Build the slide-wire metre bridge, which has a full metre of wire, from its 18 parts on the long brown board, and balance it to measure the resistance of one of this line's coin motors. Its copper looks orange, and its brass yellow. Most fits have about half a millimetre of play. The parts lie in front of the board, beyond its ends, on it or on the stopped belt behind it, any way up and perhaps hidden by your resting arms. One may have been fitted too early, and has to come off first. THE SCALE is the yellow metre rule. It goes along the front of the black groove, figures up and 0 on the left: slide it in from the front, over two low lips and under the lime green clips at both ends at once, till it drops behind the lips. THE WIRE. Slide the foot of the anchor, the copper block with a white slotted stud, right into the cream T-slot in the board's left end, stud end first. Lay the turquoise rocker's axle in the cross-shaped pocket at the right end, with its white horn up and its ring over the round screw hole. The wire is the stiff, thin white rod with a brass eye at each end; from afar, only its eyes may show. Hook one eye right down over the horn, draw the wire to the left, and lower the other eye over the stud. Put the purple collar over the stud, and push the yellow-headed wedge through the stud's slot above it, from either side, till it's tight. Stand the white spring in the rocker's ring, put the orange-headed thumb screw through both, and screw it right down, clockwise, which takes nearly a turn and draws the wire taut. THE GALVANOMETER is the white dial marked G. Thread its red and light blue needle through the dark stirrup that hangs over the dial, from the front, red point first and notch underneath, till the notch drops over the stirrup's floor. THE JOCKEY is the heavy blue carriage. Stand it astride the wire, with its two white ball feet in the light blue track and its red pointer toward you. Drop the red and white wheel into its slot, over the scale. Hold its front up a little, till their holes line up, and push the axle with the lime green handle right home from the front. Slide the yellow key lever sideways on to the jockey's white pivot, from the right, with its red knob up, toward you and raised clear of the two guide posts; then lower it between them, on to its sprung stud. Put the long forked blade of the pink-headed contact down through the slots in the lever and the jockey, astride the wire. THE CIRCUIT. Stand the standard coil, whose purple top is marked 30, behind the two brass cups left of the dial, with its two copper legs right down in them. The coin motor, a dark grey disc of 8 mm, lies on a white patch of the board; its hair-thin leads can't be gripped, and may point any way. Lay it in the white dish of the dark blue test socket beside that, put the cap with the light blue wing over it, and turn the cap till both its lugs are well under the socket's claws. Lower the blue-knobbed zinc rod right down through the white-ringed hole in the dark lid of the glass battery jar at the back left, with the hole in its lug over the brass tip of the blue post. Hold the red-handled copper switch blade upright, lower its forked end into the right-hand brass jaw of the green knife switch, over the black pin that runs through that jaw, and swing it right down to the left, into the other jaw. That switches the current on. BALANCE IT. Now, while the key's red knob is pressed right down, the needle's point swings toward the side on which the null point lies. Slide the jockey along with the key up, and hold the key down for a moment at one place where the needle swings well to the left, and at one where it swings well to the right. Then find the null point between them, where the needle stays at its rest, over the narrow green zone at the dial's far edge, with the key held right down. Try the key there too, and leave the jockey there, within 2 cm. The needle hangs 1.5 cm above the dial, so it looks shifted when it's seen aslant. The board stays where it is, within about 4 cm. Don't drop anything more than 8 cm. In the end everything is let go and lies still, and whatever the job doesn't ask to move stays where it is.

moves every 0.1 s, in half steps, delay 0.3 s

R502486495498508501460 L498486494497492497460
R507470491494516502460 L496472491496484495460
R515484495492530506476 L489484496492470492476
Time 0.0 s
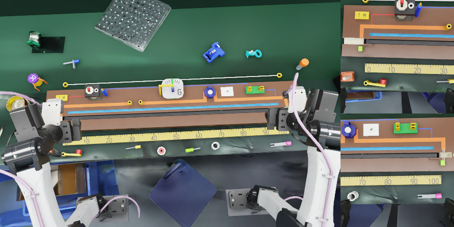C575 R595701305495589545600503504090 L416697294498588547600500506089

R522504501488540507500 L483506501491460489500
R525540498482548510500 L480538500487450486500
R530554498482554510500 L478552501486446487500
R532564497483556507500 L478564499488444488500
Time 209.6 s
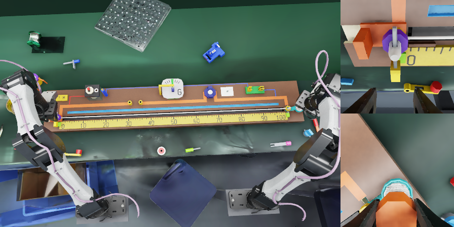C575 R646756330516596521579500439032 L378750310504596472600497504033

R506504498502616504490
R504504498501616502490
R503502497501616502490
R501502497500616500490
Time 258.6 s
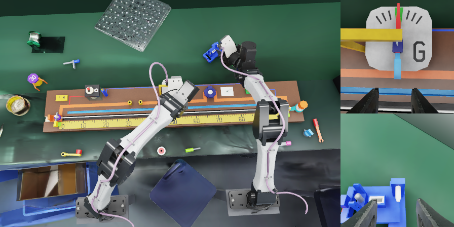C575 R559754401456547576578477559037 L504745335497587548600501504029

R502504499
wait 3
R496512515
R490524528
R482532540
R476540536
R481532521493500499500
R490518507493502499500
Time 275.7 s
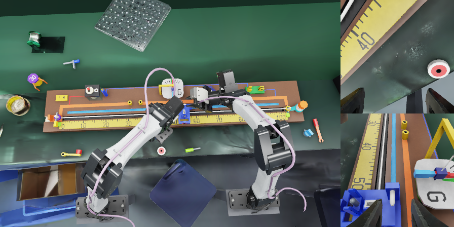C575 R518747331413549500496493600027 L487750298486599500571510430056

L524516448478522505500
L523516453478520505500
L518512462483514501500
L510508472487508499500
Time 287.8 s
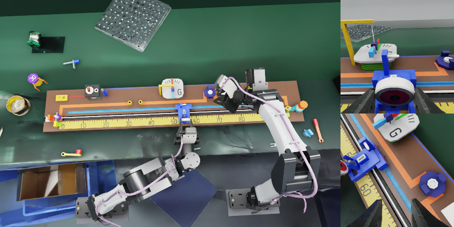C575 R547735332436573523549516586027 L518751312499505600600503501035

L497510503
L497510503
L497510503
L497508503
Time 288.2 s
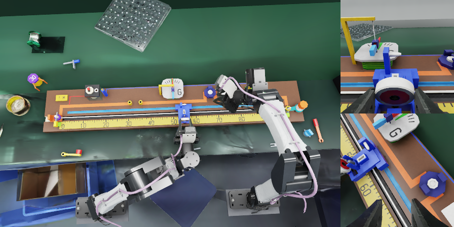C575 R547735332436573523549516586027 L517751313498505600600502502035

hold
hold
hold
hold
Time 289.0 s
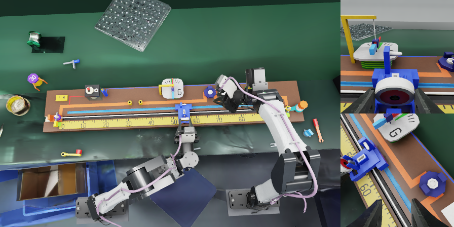C575 R547735332436573523549516586027 L517752313498503600600499502035

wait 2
L498508501
L498512501
L498514501
L499512503
L502506499493500499490
L503504497484500498490
L503502501477500497490
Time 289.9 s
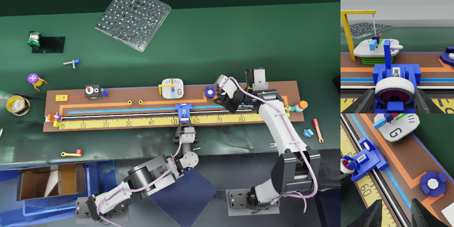C575 R547735332436573523549516586027 L517755313498504600600501502035

L502500504472500497490
L502498504480502498490
L501498502486502497490
L501498502492502497490
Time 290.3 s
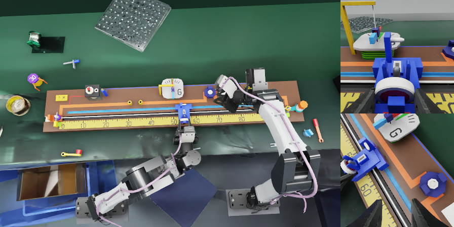C575 R547735332436573523549516586027 L516757314497510599600501503035

L500496500495502498490
L500496500
L500496500
L500496500
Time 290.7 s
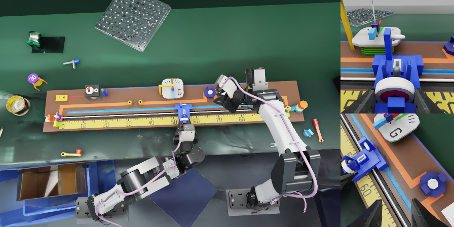C575 R547735332436573523549516586027 L516757314496516599600500504035

L500496500
L500496500
hold
hold
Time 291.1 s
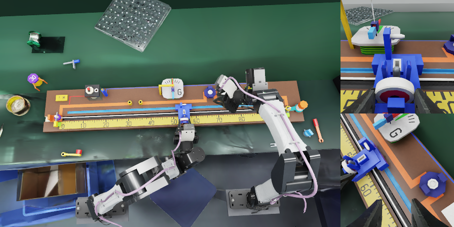C575 R547735332436573523549516586027 L516757314497517598600500503035

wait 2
L500498500500500500524
L498500501500500500524
L499500498500500500522
L500498496
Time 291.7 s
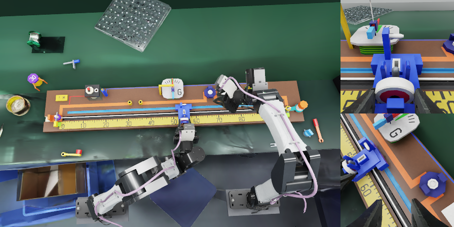C575 R547735332436573523549516586027 L517757314497518598600501503035

L501494487
L501490478
L502484473
L503482472
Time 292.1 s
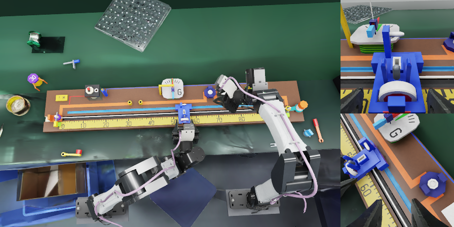C575 R547735332436573523549516586027 L516757314498519598600502502058

L502482475
L499484477
L497486477504494498500
L497484477504494498500
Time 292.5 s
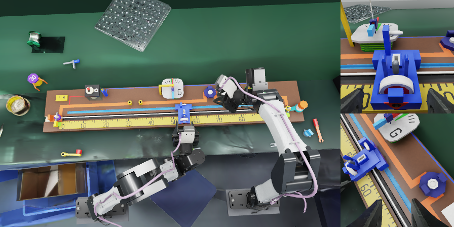C575 R547735332436573523549516586027 L517756311499520598600501501058

L496484480504494498500
L496486486504494498500
L496490491504494498500
L495492493504494500500
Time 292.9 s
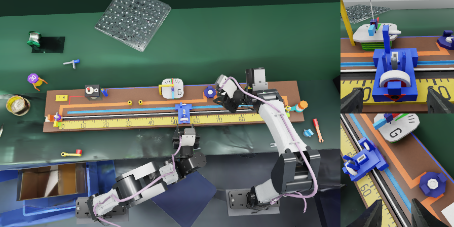C575 R547735332436573523549516586027 L517755308499520598600501500058

L496492495
L498492494
L498492494
L498494494
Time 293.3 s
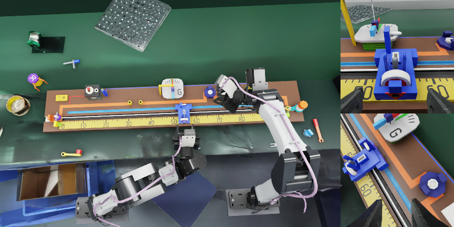C575 R547735332436573523549516586027 L517755307499520598600501501058

L499494498
L500496500
hold
hold
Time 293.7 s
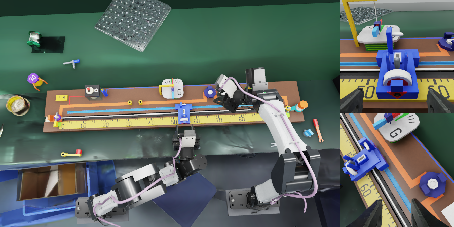C575 R547735332436573523549516586027 L517754307498519598600502502058

hold
hold
hold
hold
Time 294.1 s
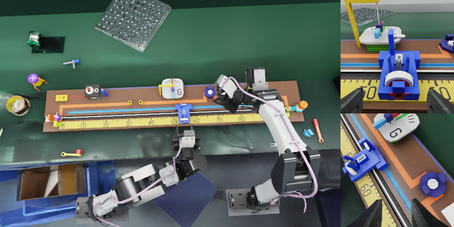C575 R547735332436573523549516586027 L516754307496518598600501503058

L503474497495506504477
L501448493493510509477
L502444490485516522487
L504458485479524531500
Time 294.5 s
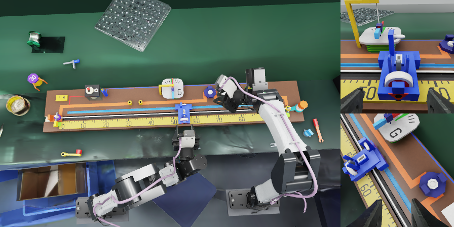C575 R547735332436573523549516586027 L516753307496518598600501503053

L503494481473530542500
L501522478468532551500
L500532476466534552500
L500530474464536553500
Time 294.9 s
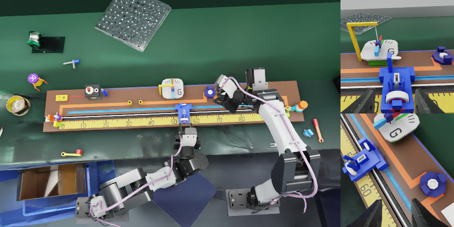C575 R547735332436573523549516586027 L517742306500519598600502500036

L500524474464536548500
L500520474463536546500
L504516474464536542500
L502514475463536540500
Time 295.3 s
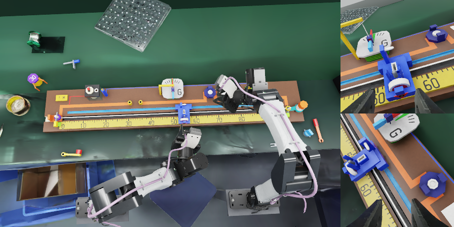C575 R547735332436573523549516586027 L518743303509535593595524481036

L500514476463534540500
L499514472462534538500
L498512470459536537500
L495512469459536535500
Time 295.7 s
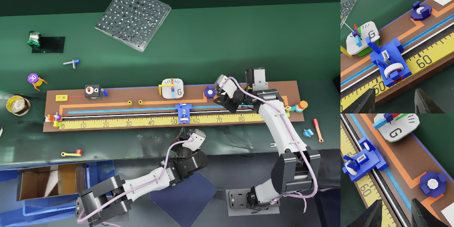C575 R547735332436573523549516586027 L519743299516551585585537462036

L495510467458536533500
L494510466457536532500
L494512461455536532500
L492514462454536531500
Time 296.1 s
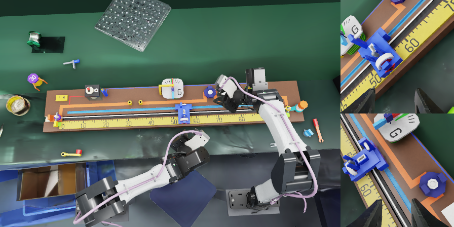C575 R547735332436573523549516586027 L520744296519567572571542443036

L492518460454536529500
L488528457450536530500
L487538455447536529500
L488546453445534530500
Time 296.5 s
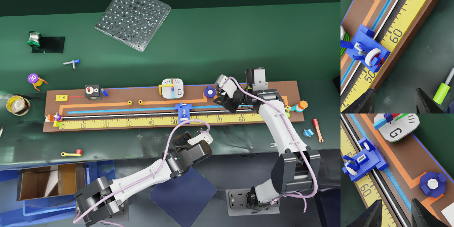C575 R547735332436573523549516586027 L521742293520580557556538426036

L487548449444534526500
L487548449443534525500
L488562453443532520500
L489570459449528518500
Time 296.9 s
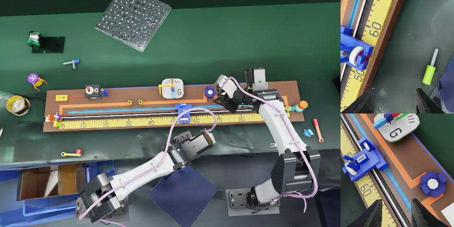C575 R547735332436573523549516586027 L522742290520589540542529414036

L490574461454522514500
L490554467465516511500
L493542475475510507500
L497532482482506503500
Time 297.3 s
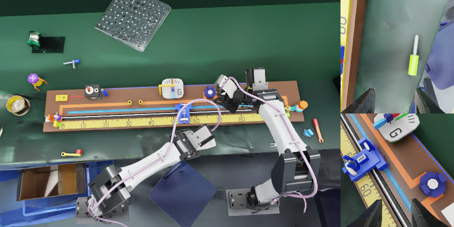C575 R547735332436573523549516586027 L522749286515598516526512404036

L498534486484502503500
L497538488486502502500
L495542489486500504500
L493542488486500504500
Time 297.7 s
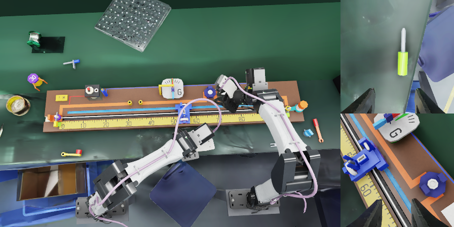C575 R547735332436573523549516586027 L521754284513599508520505402036

L490546487485500505500
L487548486485500506500
L487542486485500506500
L487536484485500506500
